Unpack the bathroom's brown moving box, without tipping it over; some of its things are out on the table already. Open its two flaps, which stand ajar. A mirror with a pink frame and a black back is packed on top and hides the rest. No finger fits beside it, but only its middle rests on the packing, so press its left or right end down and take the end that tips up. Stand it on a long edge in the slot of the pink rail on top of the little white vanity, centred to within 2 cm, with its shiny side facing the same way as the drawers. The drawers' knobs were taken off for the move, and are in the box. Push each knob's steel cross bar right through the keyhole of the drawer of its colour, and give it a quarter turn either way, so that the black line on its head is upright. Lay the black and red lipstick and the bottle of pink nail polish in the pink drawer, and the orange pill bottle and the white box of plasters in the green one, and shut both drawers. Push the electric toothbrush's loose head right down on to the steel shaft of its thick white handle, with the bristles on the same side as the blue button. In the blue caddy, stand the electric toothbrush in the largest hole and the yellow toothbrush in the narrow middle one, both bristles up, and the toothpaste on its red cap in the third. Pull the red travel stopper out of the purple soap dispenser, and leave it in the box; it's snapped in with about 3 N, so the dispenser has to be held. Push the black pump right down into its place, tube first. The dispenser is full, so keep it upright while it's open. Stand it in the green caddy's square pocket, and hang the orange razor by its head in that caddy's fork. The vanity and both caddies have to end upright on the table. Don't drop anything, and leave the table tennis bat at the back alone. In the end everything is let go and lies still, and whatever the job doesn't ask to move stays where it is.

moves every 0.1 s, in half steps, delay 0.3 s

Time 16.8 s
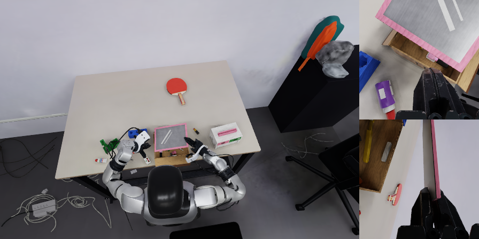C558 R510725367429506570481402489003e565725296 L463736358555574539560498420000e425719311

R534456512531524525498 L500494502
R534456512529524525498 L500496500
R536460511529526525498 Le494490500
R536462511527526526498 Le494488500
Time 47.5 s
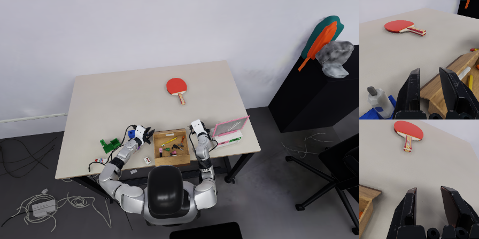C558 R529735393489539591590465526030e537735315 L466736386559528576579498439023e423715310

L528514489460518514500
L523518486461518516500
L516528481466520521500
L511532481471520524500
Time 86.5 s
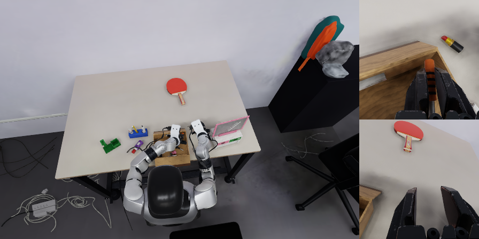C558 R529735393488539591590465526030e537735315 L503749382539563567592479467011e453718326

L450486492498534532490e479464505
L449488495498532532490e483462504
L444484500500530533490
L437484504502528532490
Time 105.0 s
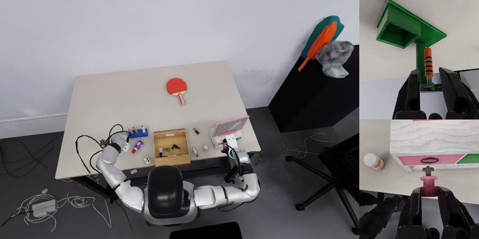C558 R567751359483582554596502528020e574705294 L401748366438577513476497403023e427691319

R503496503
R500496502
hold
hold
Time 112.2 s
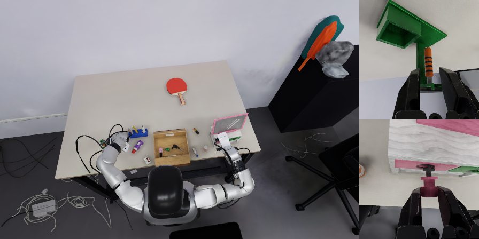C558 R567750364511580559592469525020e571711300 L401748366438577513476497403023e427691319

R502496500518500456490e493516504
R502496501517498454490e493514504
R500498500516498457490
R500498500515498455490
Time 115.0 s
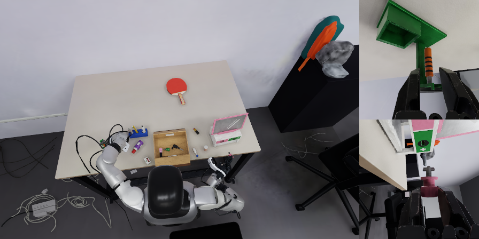C558 R574748347562498578505400494020e564729285 L401748366438577513476497403023e427691319

R497500495
R497502495
R499502494
R499502496
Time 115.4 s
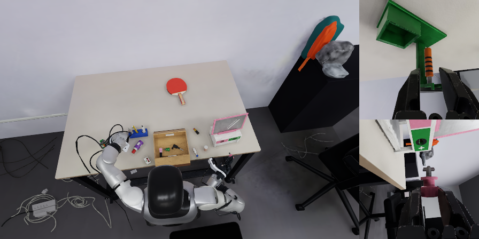C558 R574748346562498578505400493020e564729284 L401748366438577513476497403023e427691319

hold
hold
hold
hold
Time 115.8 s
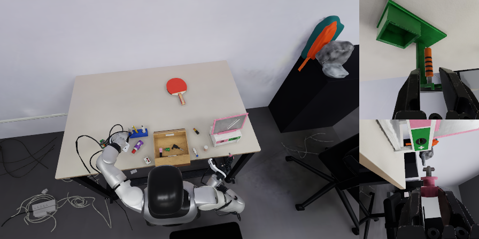C558 R574747346562497578504400493020e564728284 L401748366438577513476497403023e427691319

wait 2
R497500505496500516490
R496500507491500529490
R496500509488502542490
R497502511487502545490
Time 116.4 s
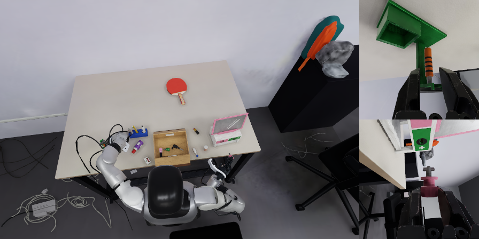C558 R574748346562498579505400494020e565728284 L401748366438577513476497403023e427691319

R495502512485502545490
R495502512485500545490
R493500512487500547490
R493498514489502546490
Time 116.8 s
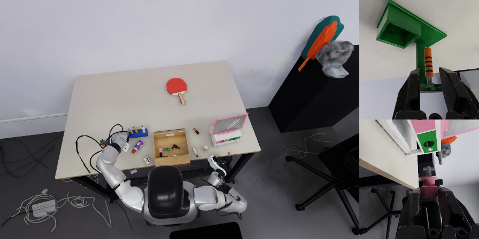C558 R573748348560521578530405503020e567725284 L401748366438577513476497403023e427691319

R493500512487502547490
R493498514487502547490e517468510
R493496514489500546490e519462510
R491500515488502549490
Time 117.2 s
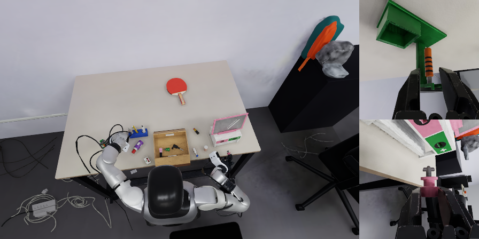C558 R572749349551543574555417511020e569722285 L401748366438577513476497403023e427691319

R491500513488502549490
R493496514488502549490
R492494517490502548490
R492494517490504548490
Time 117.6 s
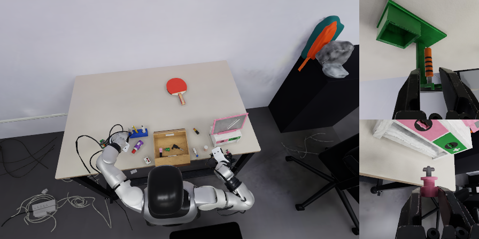C558 R571750351539559570572433517020e571717286 L401748366438577513476497403023e427691319

R491494521490504548490
R491492523490502548490e506472517
R490492527491502546490e504474522
R490492527492502539490
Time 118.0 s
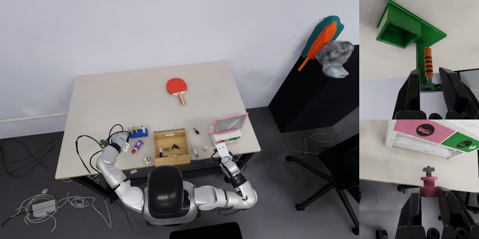C558 R569750353519575563589459522020e573713289 L401748366438577513476497403023e427691319

R489496523492502533490
R494498516492504527490
R494498516494504524490
R494496518495502522490
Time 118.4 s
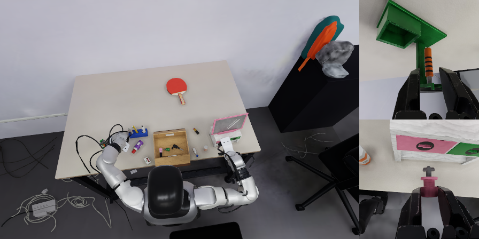C558 R568750357503580559595480523020e573710292 L401748366438577513476497403023e427691319

R496496517495502522490
R500494515496502517490
R503492512499504511490
R504492507501502506490
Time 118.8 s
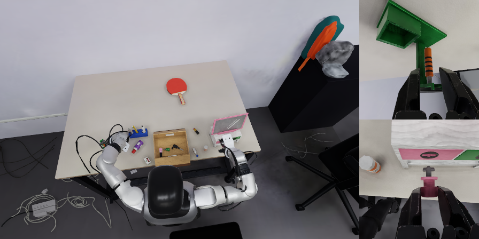C558 R566750360491583555597494524020e573709296 L401748366438577513476497403023e427691319

R503492505
R501490506
R502490508
R501490506
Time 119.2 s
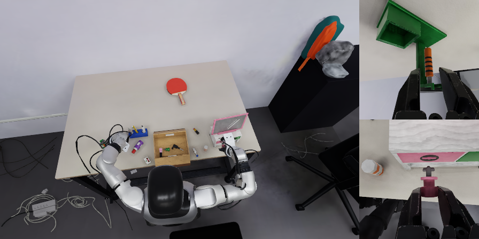C558 R566751360487584553597500524020e572708297 L401748366438577513476497403023e427691319

R500492506
R499494504
R499496502
hold
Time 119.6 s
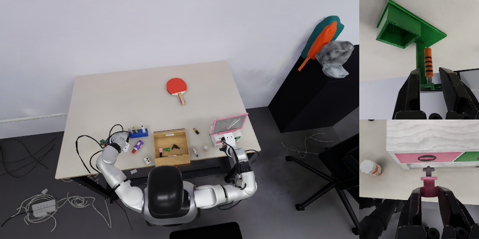C558 R566750361488583554597500523020e573708297 L401748366438577513476497403023e427691319

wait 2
R498500500
R499500502496500499490
R499502502493498498490
R500508498491498498490
R503512495491498496490
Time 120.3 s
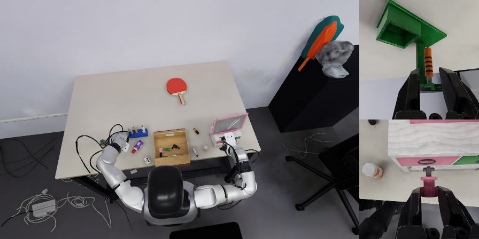C558 R566749362487582555597500523020e572708298 L401748366438577513476497403023e427691319

R503510497493500496490
R503508497493500496490
R503508497
R503508495
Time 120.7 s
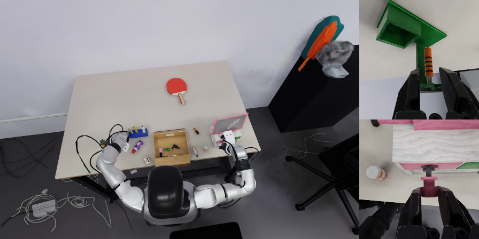C558 R565749363486584553597501524020e572708300 L401748366438577513476497403023e427691319

R503508495
R500506498
hold
hold
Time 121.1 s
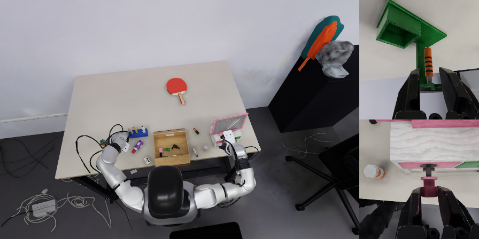C558 R565749362487585551597501524020e572707301 L401748366438577513476497403023e427691319

hold
hold
hold
hold
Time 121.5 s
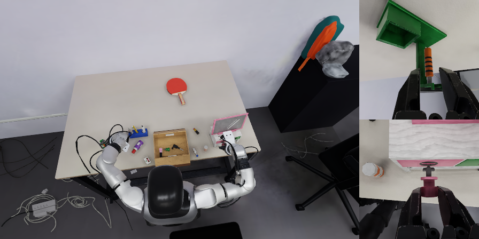C558 R565750362487586550597500524020e572708301 L401748366438577513476497403023e427691319

hold
R500502500
hold
R499502502
R499502504
R499502504
R503502503
R501500504
R501500506
R499500504
R501502504
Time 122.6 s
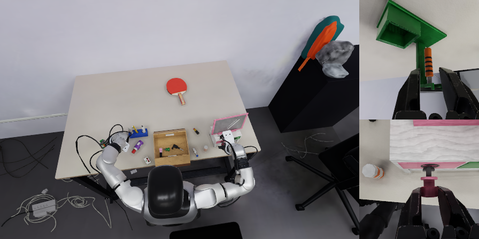C558 R565750363487585550597500524020e571708302 L401748366438577513476497403023e427691319

hold
R499502504
R499502504
R500502506
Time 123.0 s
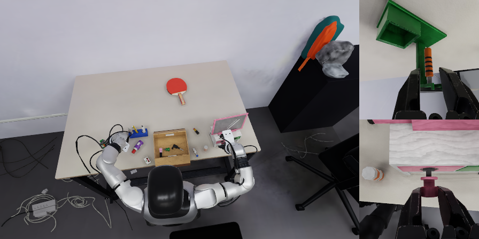C558 R565750364487585550597500524020e571708302 L401748366438577513476497403023e427691319

R500502506
R498502507
R499502504e500490506
R499502504e500490506
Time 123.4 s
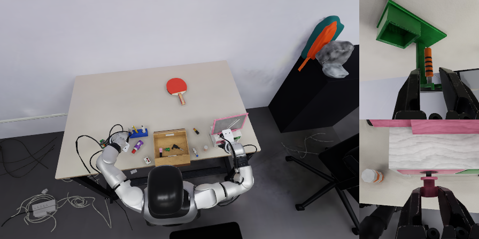C558 R565750365487585551597500524020e571708303 L401748366438577513476497403023e427691319

R497502505
R500502506
R500500500
hold
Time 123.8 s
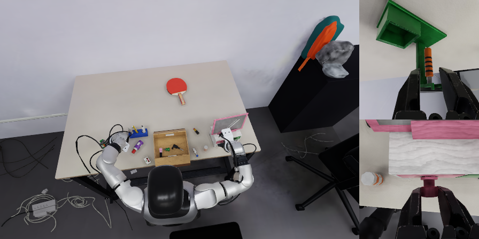C558 R564750366488586550597499525020e570707304 L401748366438577513476497403023e427691319

R500498500
R501496498
hold
hold
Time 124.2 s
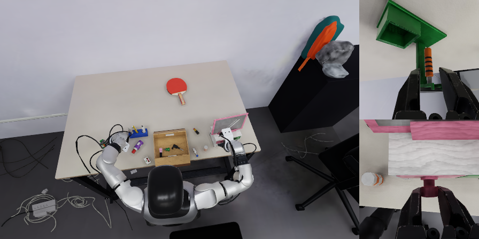C558 R564750366487586550597500525020e570707305 L401748366438577513476497403023e427691319

hold
hold
hold
hold
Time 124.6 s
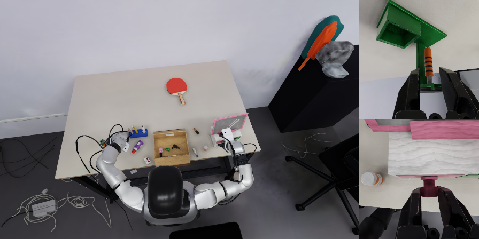C558 R565750366487586550597500525020e571707304 L401748366438577513476497403023e427691319

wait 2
R500500502502500485490
R500500502506500474490
R500500502509500465490
R500500502509500465490
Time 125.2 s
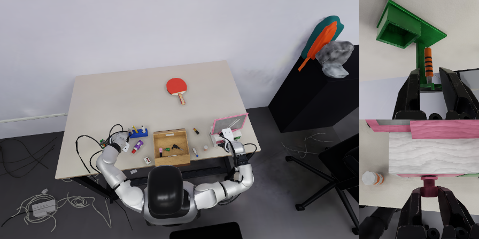C558 R565750366489586550597498524020e571707304 L401748366438577513476497403023e427691319

R501500504509500465490
R501500504509500465490
R500500502509502463490
R500500502509502463490e494506508
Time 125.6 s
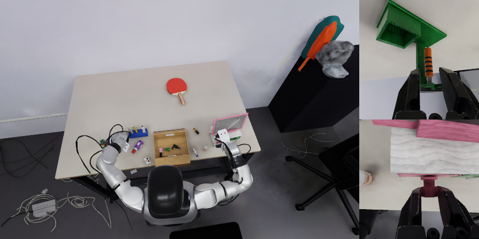C558 R565750366505584554595479524020e570709305 L401748366438577513476497403023e427691319

R500500500509500463490e496502507
R500502500509500465490
R499502502509500465490
R500500502509500463490
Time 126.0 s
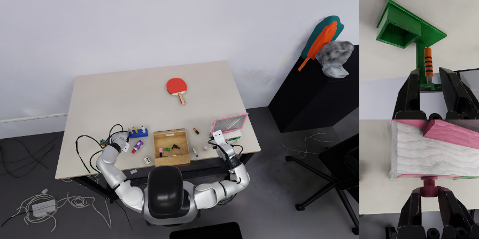C558 R565749366526577559586455522020e568713306 L401748366438577513476497403023e427691319

R500500500508500461490e489510513
R500500500508500461490e491504513
R498502500507500463490
R500500502509500463490
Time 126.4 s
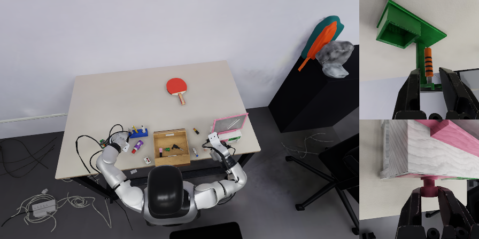C558 R565749366541566563574436518020e566715308 L401748366438577513476497403023e427691319

R500500502509500463490
R500500502509500463490
R501500496508500461490e488512509
R504500491508500461490e491510504
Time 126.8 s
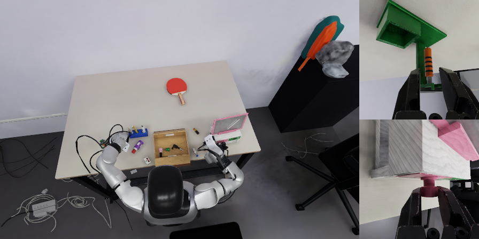C558 R565749366553554566561422515020e564717310 L401748366438577513476497403023e427691319

R502500485508500461490
R504500483508500461490
R506496484508500461490
R506494484509500463490
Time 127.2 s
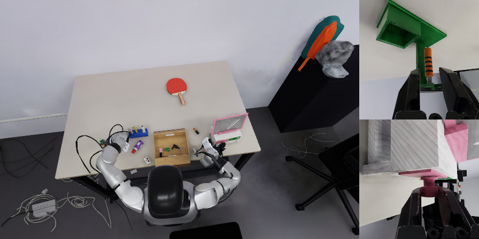C558 R566748365564535568539409509020e561722310 L401748366438577513476497403023e427691319

R504496484507498463490
R504496483508500461490
R505498478507498463490
R507498471506498467490
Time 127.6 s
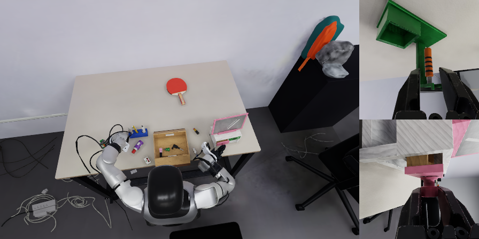C558 R567748362570517569519402504020e557730306 L401748366438577513476497403023e427691319

R508498465503498481490
R505500464501498489490
R504500468
R501500481
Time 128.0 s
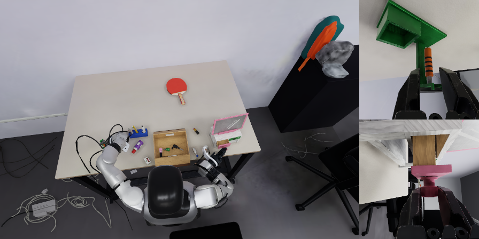C558 R568748357572503570503400501020e556733302 L401748366438577513476497403023e427691319

R500500484
R500500484
R501500481
R499500482
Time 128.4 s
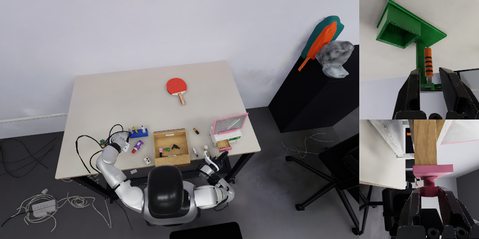C558 R569748352572500570500400500020e557734296 L401748366438577513476497403023e427691319

R499500482
R500500484
R499500488
R498500492
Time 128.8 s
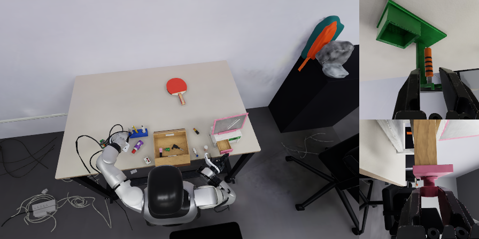C558 R570748349571500570500400500020e558734293 L401748366438577513476497403023e427691319

R497500497
R497500497
R497500497
R497500497
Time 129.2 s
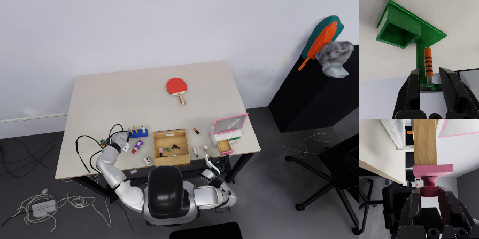C558 R570748348571500570501400500020e558734292 L401748366438577513476497403023e427691319

R496500499
hold
hold
hold
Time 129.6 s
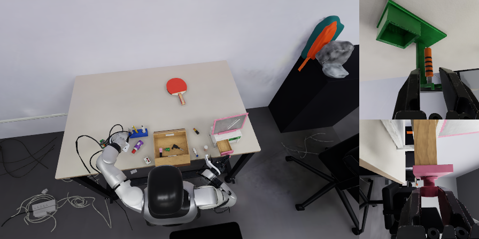C558 R570748348571500570500400500020e558734291 L401748366438577513476497403023e427691319

hold
R498502500500500500517
R498502500500500500517
R498502500500500500513
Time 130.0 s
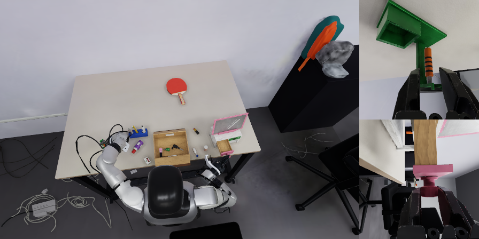C558 R570747348571499570499400500020e558734291 L401748366438577513476497403023e427691319

hold
hold
hold
hold
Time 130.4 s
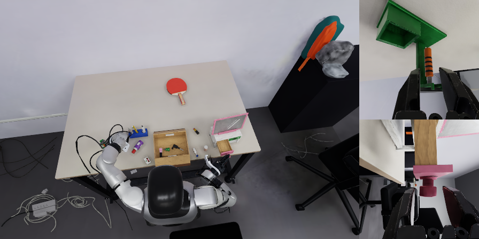C558 R570747347571499570499400500035e560733291 L401748366438577513476497403023e427691319

R509500485500484500500
R520500472500470500500
R510496468500460508492
R494498475500458516492
R465492492501462527495e529448468
R444484506500466533500e515470478
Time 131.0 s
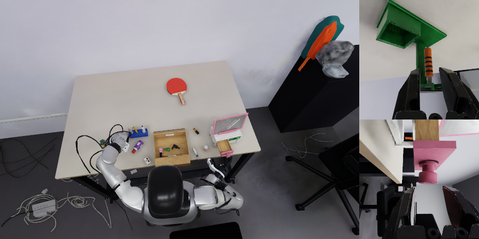C558 R573747344563498577496400501034e565728287 L401748366438577513476497403023e427691319

R430472518501470535500
R430464524501472535500
R429470520497474536500
R430474518495474536500
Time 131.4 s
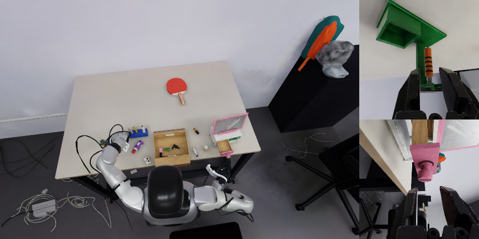C558 R568746342545508589511401503028e571718283 L401748366438577513476497403023e427691319

R432482524491478535500
R434486532487480536500
R440494538480484536500
R445502541476486535500
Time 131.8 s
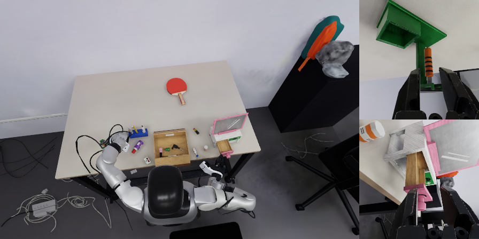C558 R556741347527516595530405507028e572715285 L401748366438577513476497403023e427691319

R452510547472492534500
R458516552469494531500
R469524556464498528500
R473528556461500526500
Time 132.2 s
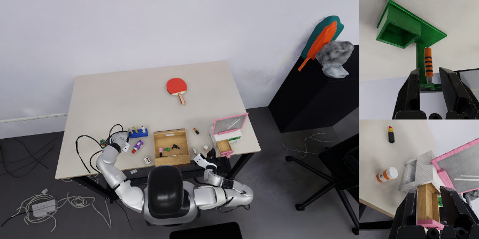C558 R543739356510531594551417522028e570717294 L401748366438577513476497403023e427691319

R478532557461504525500
R480534559461506525500e476480566
R482538558458506523500e475470564
R481542556457504524500
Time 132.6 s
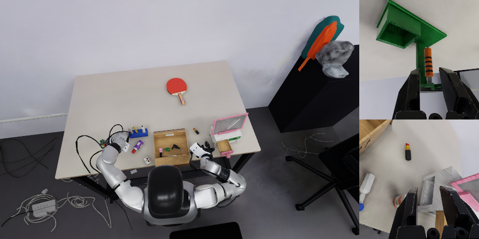C558 R536743368501550586563433538028e565719306 L401748366438577513476497403023e427691319

R487538555460506521500
R492532550467506517500
R496524542474506513500
R499512527486504508500
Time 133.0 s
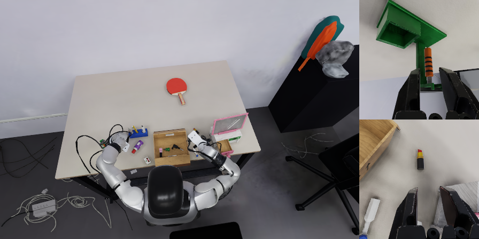C558 R532749378495570571571452551028e560715317 L401748366438577513476497403023e427691319

R498506523489504507500
R496502524490504509500
R494500526492504508500
R496500524494502508500
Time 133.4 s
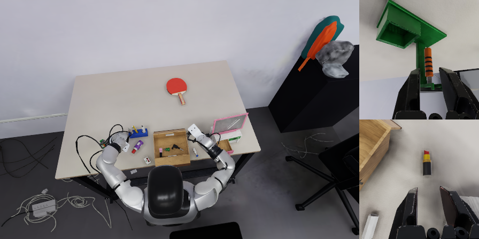C558 R531754383493578562575463555028e555712323 L401748366438577513476497403023e427691319

R495498522494502508500
R495496522494502508500
R493496522493502506500
R495496520495502505500
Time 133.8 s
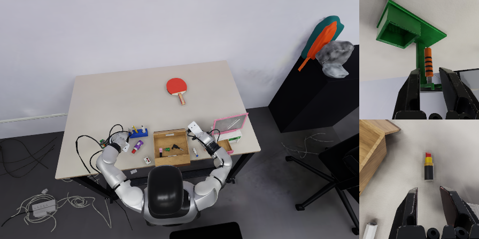C558 R530755386491582556577469557028e552711326 L401748366438577513476497403023e427691319

R498492515
R499490511
R496486509
R494486510
